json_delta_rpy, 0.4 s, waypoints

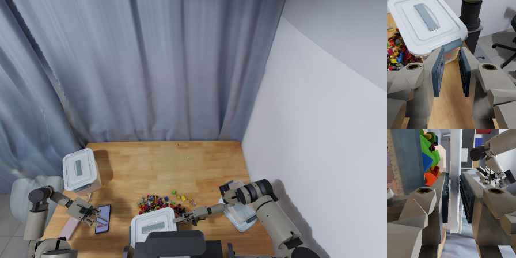R 277 34 167, -20 96 -17, -4 17 99, 11. L 258 402 231, -30 -79 -54, -94 35 -1, 15. Camera -84 -34 1258, 70 -3 -71, -3 -100 2

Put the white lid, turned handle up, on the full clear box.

{"right": {"position": {"x": 0.1, "y": 0.2, "z": 0.1}, "rotation": {"roll": 0.4, "pitch": 0.3, "yaw": 0.0}, "grip": 0.80}, "left": {"position": {"x": 0.1, "y": 0.0, "z": 0.1}, "grip": 0.21}}
